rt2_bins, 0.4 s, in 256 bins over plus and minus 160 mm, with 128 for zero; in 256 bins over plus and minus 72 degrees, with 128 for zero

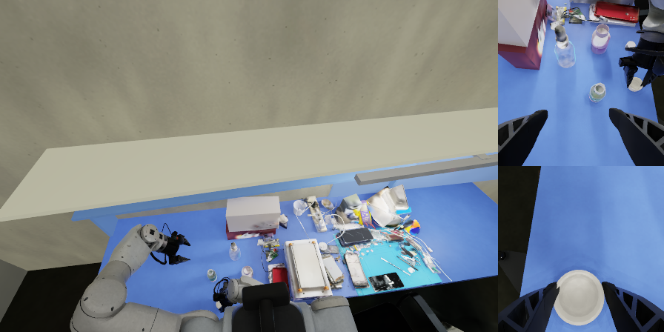R 183 198 18, -2 50 -87, 100 4 0, 47. L 364 324 269, 2 -50 -87, -100 -4 0, 67. Camera -72 34 1288, 69 -5 -73, -11 -99 -4

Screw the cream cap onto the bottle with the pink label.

0 136 119 172 131 127 131 168 119 88 133 115 131 122 45
